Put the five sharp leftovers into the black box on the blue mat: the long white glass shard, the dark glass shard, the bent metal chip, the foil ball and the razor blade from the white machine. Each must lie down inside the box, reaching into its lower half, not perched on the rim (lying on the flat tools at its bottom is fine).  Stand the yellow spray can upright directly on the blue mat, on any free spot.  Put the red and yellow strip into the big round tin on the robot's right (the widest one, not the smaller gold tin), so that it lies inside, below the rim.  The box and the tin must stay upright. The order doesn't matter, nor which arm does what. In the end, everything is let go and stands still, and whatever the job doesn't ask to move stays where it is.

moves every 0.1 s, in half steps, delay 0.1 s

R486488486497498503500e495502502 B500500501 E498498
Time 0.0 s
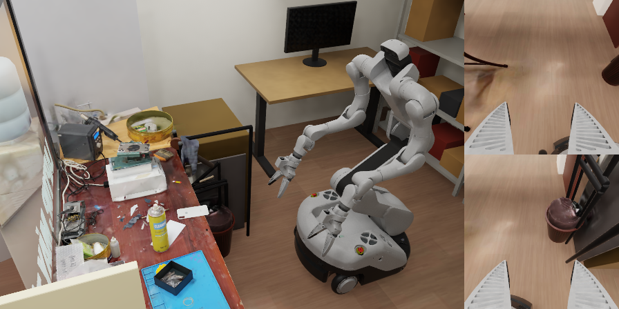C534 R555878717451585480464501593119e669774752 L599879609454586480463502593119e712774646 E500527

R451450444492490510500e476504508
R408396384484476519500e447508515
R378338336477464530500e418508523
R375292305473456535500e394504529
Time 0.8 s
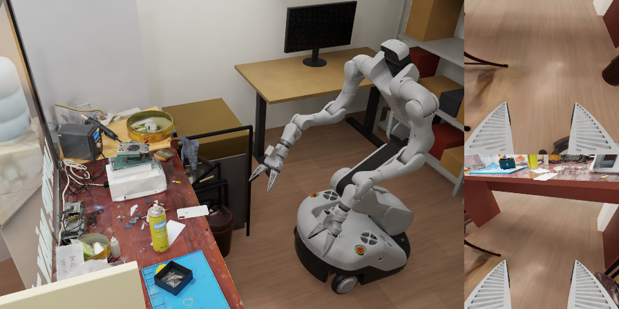C534 R531828666449562441428506569119e642773760 L600879609454586480463502593119e712774646 E500527

R537282347492430531500e347444556
R563322400502432527500e346424562
R576368455509440521500e361406568
R579408501516448515500e381394573
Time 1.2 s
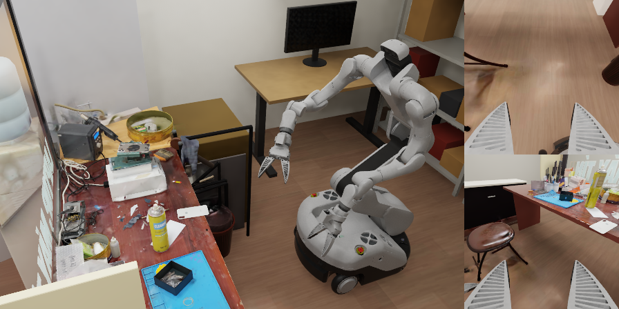C534 R546795639475554419404496528119e618762771 L599879609454586480463502593119e712773646 E500527

R569440542520456508500e402388573
R556458571520466504500e426386572
R542468585520476499500e449394570
R531474585519482497500e466404560
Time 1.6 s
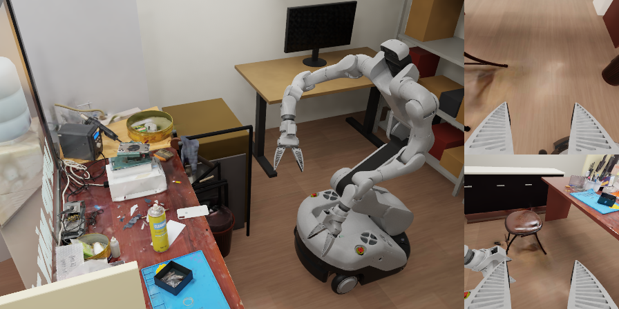C534 R565787647499564423400494497119e600742785 L599879609454586480463502593119e712774646 E500527

R521474577515488495500e481420548
R511474558509494495500e492442538
R506482535e497464523
R501490513e498484510
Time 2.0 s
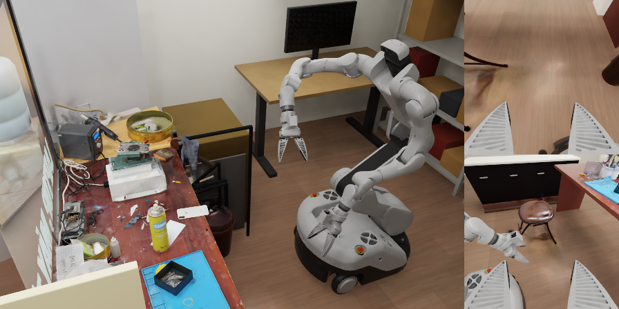C534 R570784661508571429401499489119e596729794 L599879609454586480463502593119e712774646 E500527

R501496503
hold
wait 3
L497492490e503498493
L489472461500500506500e508496473
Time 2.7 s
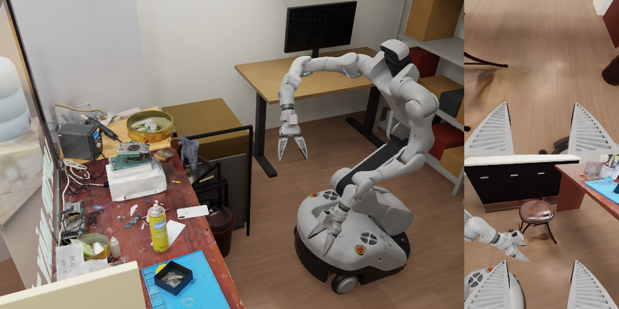C534 R570783662508571430401499488119e596727795 L599879609454586480463502593119e712773645 E500527

L476438419501500513500e516488444
L461400386500502522500e522480418
L444356370496508526500e523468397
L432314374495514528500e522452384
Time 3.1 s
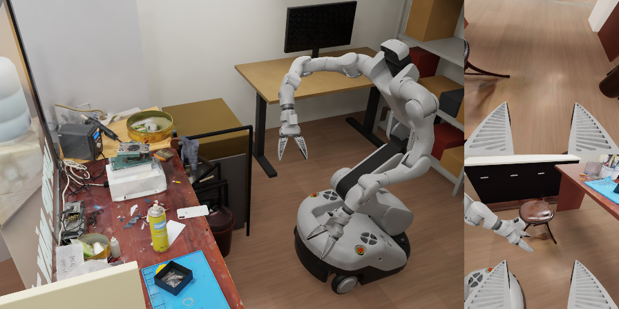C534 R570783662508571430401499488119e596727795 L593864593444581482464496593119e715770634 E500527

L422274392494522532500e521436377
L422244424491530533500e520422379
L430232470490536530500e518408384
L443238518488542525500e513400396
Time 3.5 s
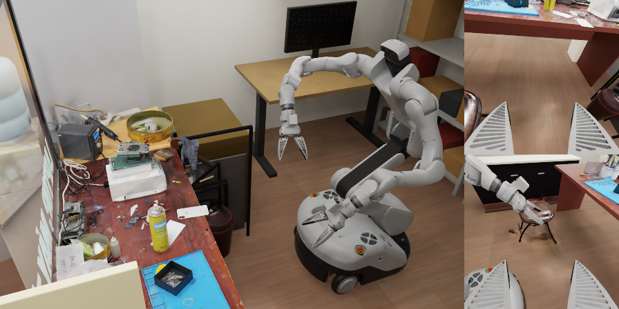C534 R570783662508571430401499488119e596727795 L577818576424565491481491598119e719757611 E500527

L463260556486544520500e509398411
L481298581486544514500e508402430
L497346589487538510500e505414448
L506392578490530504500e505432465
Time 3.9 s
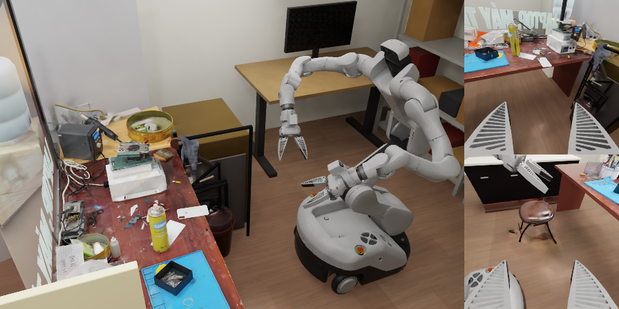C534 R570783662508571430401499488119e596727795 L570772588416553511511497599119e721739594 E500527

L509442553493520502500e502458479
L506476522496508500500e501482492
L503496508
L502502505
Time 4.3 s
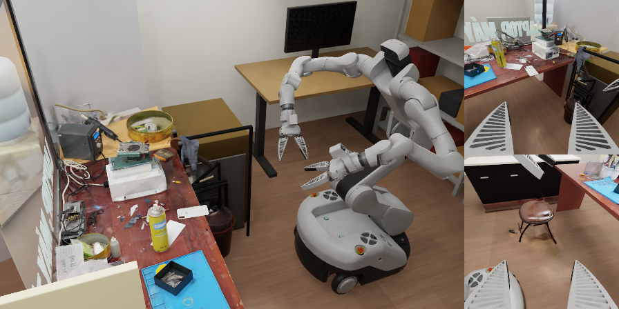C534 R570783662508571430401499488119e596727795 L571761596417552518522502597119e722731590 E500527

L501502503
L503502503
L502502505
L501500503
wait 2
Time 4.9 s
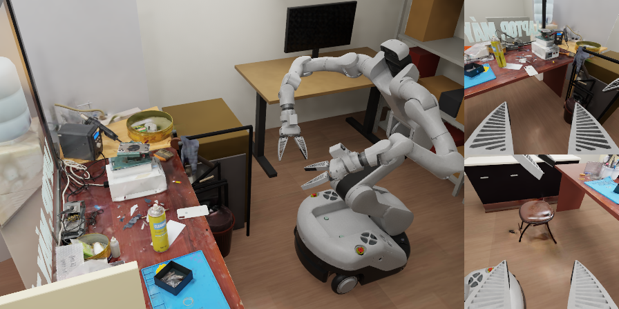C534 R570783662508571430401499488119e596727795 L571761597417552518523502597119e722731590 E500527

B505501500
B510502499
B515503498
B518504498
B520505498
B520506498
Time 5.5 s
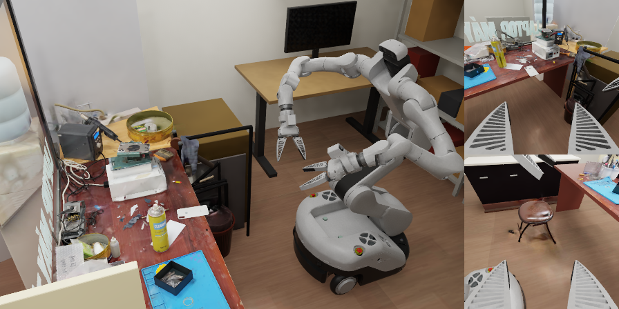C534 R568783661508571430401499488119e594727794 L568761596417552518523502597119e719731589 E500527

B521506498
B521506498
B521506498
B521506498
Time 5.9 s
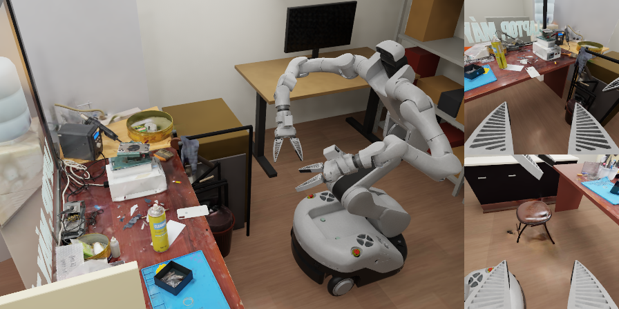C534 R564783658507571429401499489119e590727792 L564761593417552519523502597119e715731586 E500527

B521507498
B521507498
B521507498
B521506498
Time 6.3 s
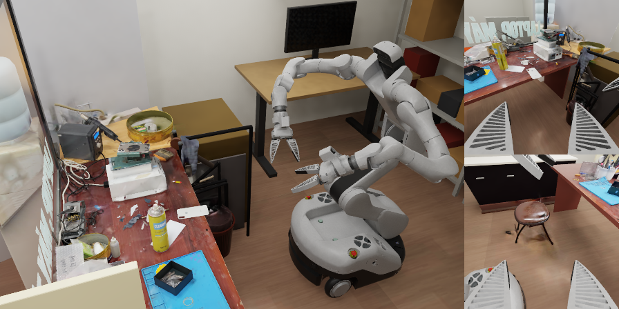C534 R559783656507571429401499489119e587727789 L559761591417552519523502597119e710731583 E500527

B520506498
B520506498
B520506498
B521506498
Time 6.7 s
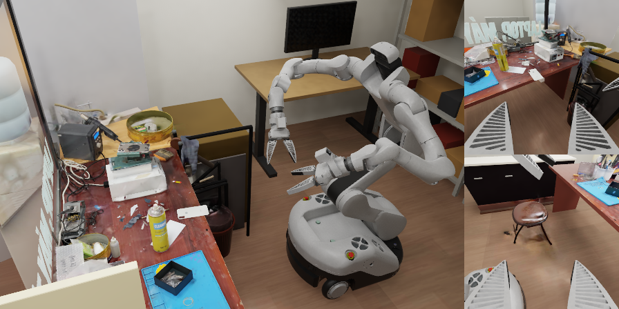C534 R555783654507571429401499490119e583727787 L555761589417552519524502597119e706731580 E500527

B521506498
B521506498
B521507497
B521507497
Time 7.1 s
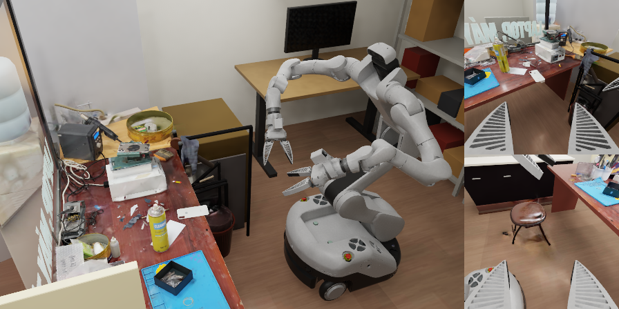C534 R551783652507571429400499490119e579727785 L551761587417552520524502597119e701731578 E500527

B521507498
B521506498
B521506498
B521506498
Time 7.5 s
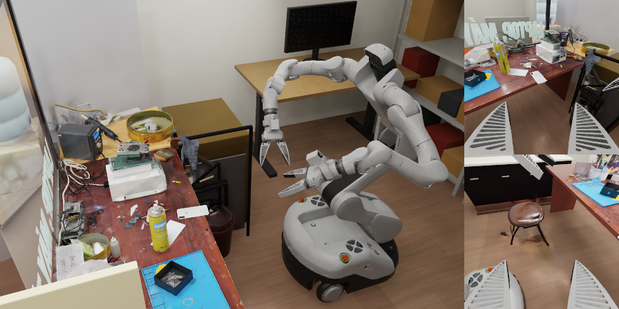C534 R547783649506571429400499491119e576727782 L546761584417552520525502597119e697731575 E500527

B520506498
B520506498
B520506498
B521506497
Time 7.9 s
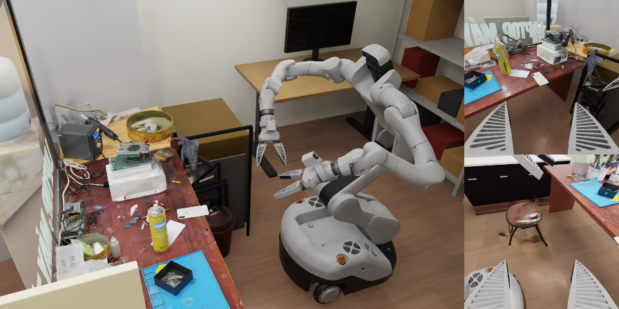C534 R543783647506571429400499491119e572727780 L542761582417552521525502597119e692731572 E500527

B521506497
B521507498
B521507498
B521507498
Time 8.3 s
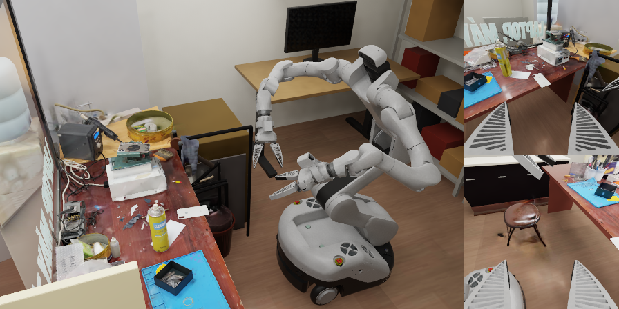C534 R538783645506571429400499491119e569727778 L537761580417552521526502597119e688731569 E500527

B521506498
B521506498
B521506498
B521506498
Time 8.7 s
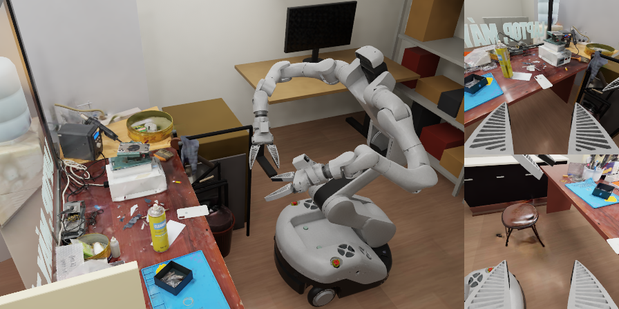C534 R534783643505571429400499492119e565727776 L532761578418552521526502597119e683731566 E500527

B520506498
B520506497
B520507498
B521507498
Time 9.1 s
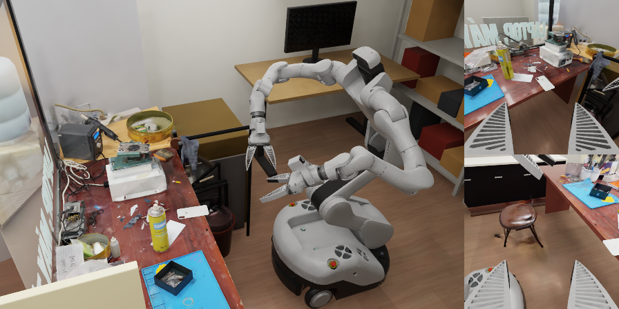C534 R530783641505571429400499492119e561727773 L528761576418552522526502596119e678731564 E500527

B521507498
B521506498
B521506497
B521506497
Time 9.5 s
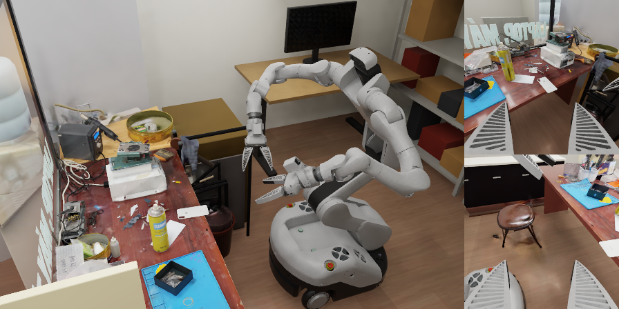C534 R526783639505571429400499493119e558727771 L523761574418552522527502596119e674731561 E500527

B521506498
B521506498
B521506498
B521506498
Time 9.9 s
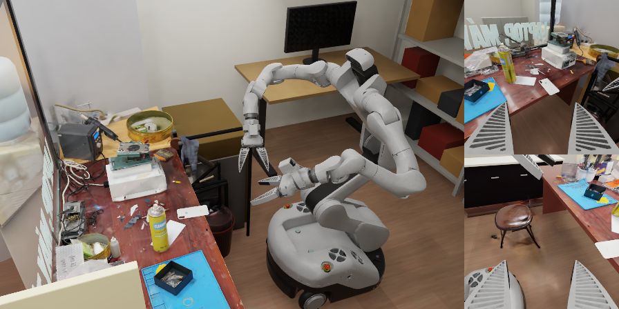C534 R521783637504571429400499493119e554727769 L519761572418552522527502596119e669731558 E500527

B520507498
B520507498
B520507497
B521506498
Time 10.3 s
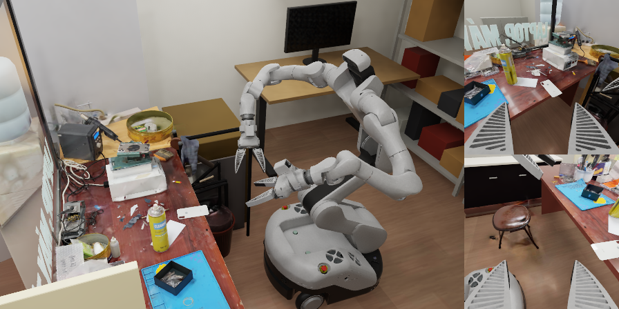C534 R517783635504571429400499494119e550727767 L514761570418552523528502596119e665731555 E500527

B521506498
B521506498
B521506497
B521506498
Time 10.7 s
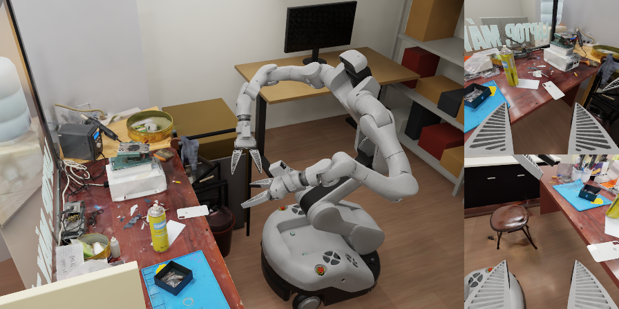C534 R513783633504571429400499494119e546727764 L510761568418552523528502596119e660731553 E500527

B521506498
B521507498
B520507497
B520507497
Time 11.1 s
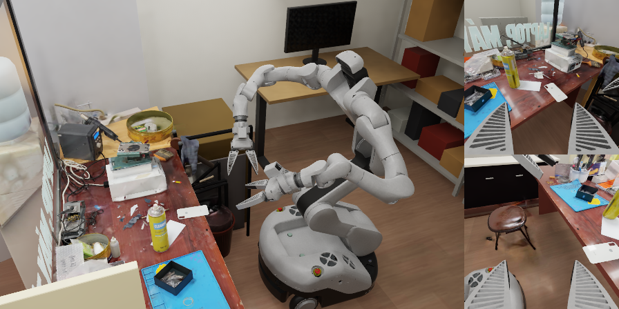C534 R508783631503571429400499494119e543727762 L505761566418552523529502596119e655731550 E500527

B520506498
B521506498
B521506498
B521506498
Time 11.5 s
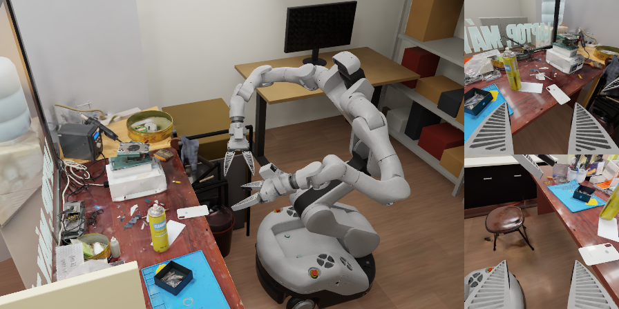C534 R504783629503571429400499495119e539727760 L500761564418552524529502596119e651731547 E500527

B521506498
B521507498
B521507498
B521507498
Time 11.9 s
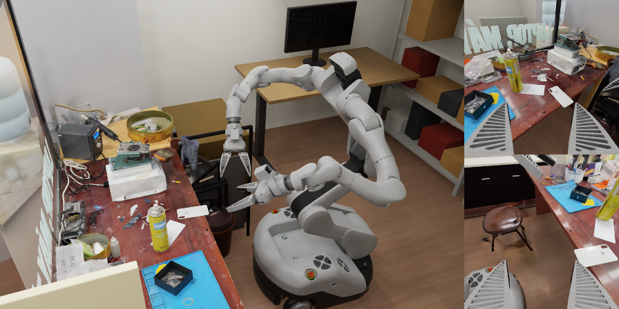C534 R500783627503571429400499495119e535727758 L496761562418552524529502596119e646731545 E500527

B521506498
B520506497
B520506498
B520506498
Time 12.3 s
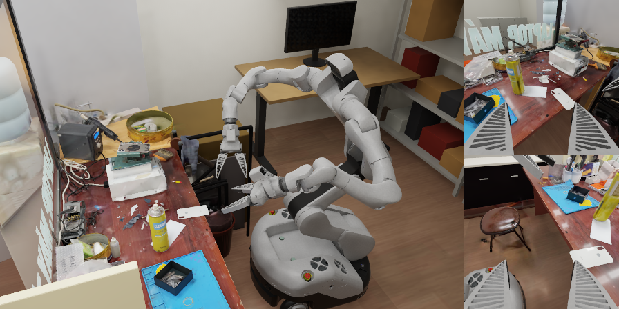C534 R495783625502571429400499496119e531727756 L491761560418552525530502595119e641731542 E500527

B520506498
B521506497
B521507497
B521507498
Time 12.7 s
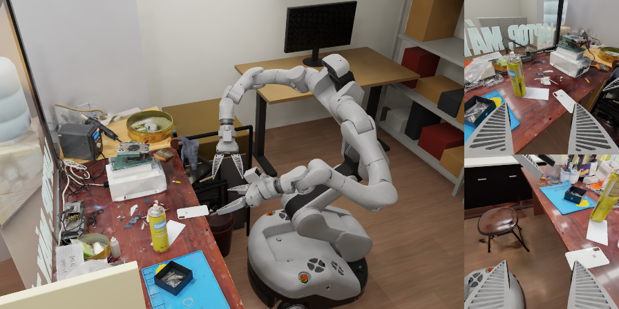C534 R491783623502571429400499496119e528727754 L487761558419552525530502595119e637731540 E500527

B521507498
B521506498
B521506498
B521506498
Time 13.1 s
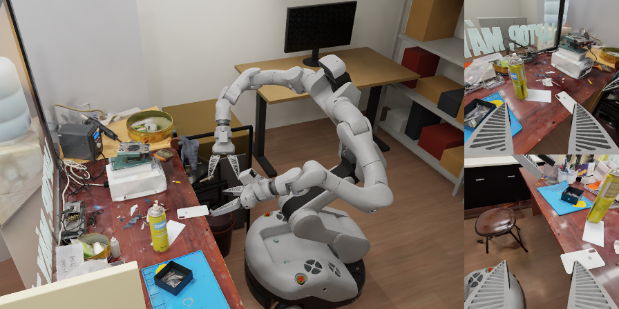C534 R487783621502571429400499497119e524727752 L482761556419552525531502595119e632731537 E500527

B521506498
B520507497
B520507498
B520507498
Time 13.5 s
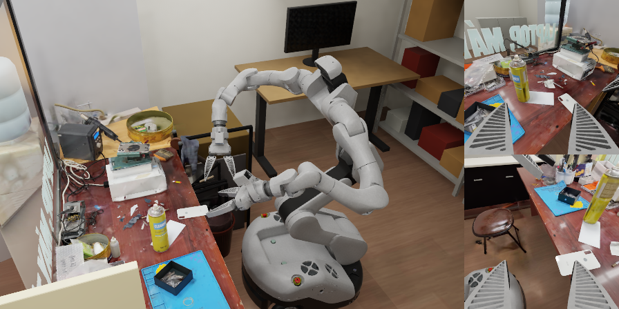C534 R482783619502571429400499497119e520727750 L477761554419552526531502595119e627731534 E500527

B521506498
B521506498
B521506497
B521506498
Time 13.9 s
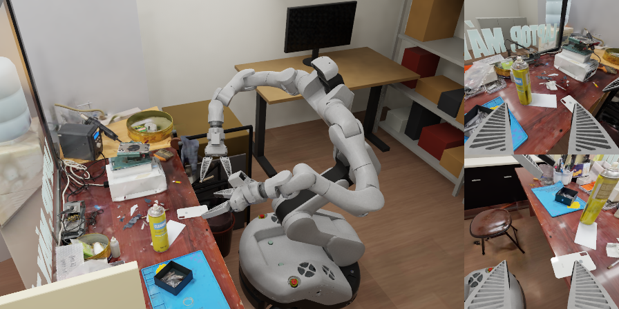C534 R478783617501571429400499498119e516727748 L473761552419552526532502595119e622731532 E500527

B521506498
B521506498
B520507498
B520507498
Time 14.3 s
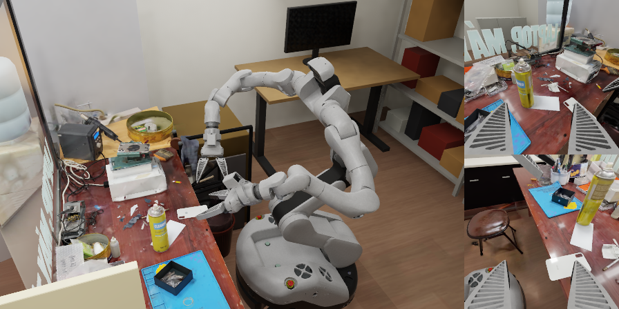C534 R473783615501571429400499498119e512727746 L468761550419552526532502595119e618731529 E500527

B520507497
B521506498
B521506498
B521506498
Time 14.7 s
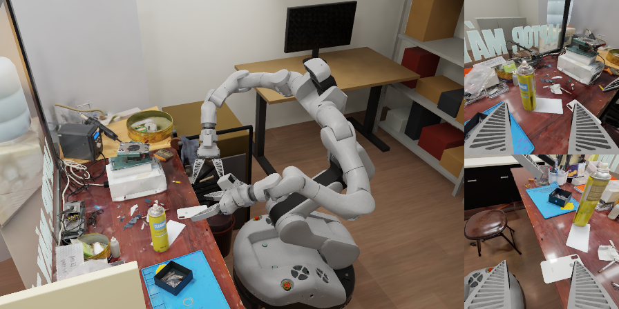C534 R469783613501571429400499498119e509727743 L463761548419552527532502595119e613731527 E500527

B521506498
B520506498
B516505498
B511504499
